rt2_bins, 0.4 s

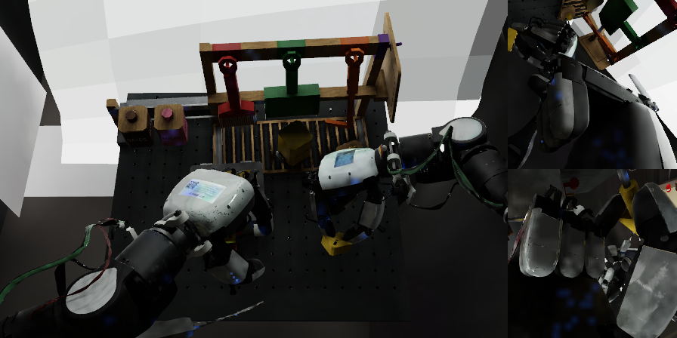R 385 -140 82, -91 36 -19, -38 -92 12, 11, tips 52 97 72, 53 61 76, 28 80 14, 41 79 -2, 54 79 -14. L 335 -14 216, -25 -83 -50, 96 -29 0, 35, tips 39 -104 74, 39 -43 77, 23 -73 15, 37 -72 0, 53 -72 -12. Camera 147 -12 851, 43 0 -90, -4 -100 -2

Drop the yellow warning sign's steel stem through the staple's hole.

0 106 153 152 133 185 119 255 128 128 128 128 128 128 128 128 128 128 128 128 128 128 128 127 126 131 128 126 124 173 128 128 128 128 128 128 128 128 128 128 128 128 128 128 128
